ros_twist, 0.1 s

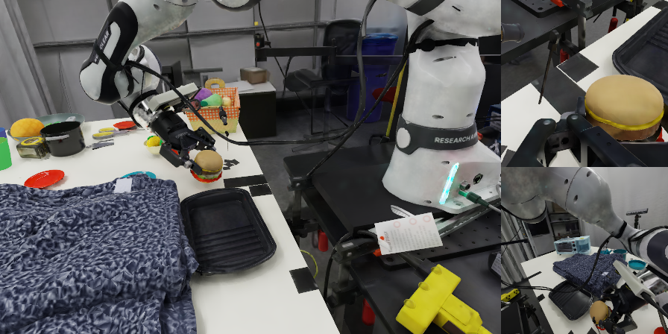R 388 -239 61, -59 60 -53, 71 71 1, 70. Camera 416 467 416, -16 -87 -46, -98 20 -5

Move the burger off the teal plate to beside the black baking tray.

twist: {linear: {x: -0.007, y: 0.002, z: -0.033}, angular: {x: 0.01, y: 0.08, z: -0.01}}
gripper: {position: 0.030}
